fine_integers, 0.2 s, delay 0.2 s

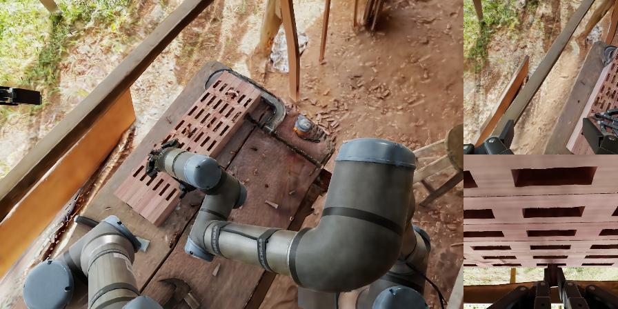R 385 249 99, 38 60 -71, -85 53 0, 14. L 371 467 413, 45 -1 -89, 2 -100 2, 88. Camera 41 0 1004, 37 1 -93, 7 -100 2
38513,24930,9866,-11645,21085,4805,1373,37054,46726,41342,30401,394,7280,8759

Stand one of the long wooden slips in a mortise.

38560,24783,9297,-11643,21111,4783,49,37054,46725,41342,30401,394,7280,8760
